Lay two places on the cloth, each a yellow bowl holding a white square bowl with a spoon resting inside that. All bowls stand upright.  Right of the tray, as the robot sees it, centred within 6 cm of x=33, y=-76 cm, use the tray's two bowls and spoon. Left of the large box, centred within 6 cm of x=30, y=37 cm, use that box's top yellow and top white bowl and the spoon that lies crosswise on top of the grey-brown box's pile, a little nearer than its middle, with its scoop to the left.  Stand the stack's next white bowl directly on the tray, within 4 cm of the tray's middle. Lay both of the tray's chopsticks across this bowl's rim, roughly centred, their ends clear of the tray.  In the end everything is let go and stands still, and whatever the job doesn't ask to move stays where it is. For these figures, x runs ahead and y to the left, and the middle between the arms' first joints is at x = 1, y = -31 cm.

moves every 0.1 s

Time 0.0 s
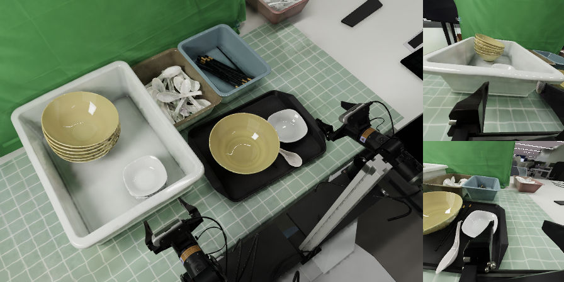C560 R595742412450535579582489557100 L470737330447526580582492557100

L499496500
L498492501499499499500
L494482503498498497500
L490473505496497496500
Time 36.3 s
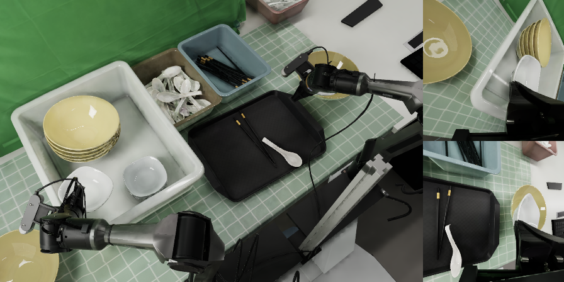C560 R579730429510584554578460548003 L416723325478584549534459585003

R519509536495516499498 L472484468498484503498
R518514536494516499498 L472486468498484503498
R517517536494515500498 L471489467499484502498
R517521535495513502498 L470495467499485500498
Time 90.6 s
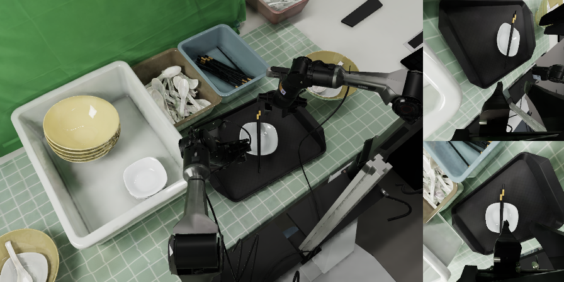C560 R550737407487598512599514497049 L520732364544586526587452509050

done
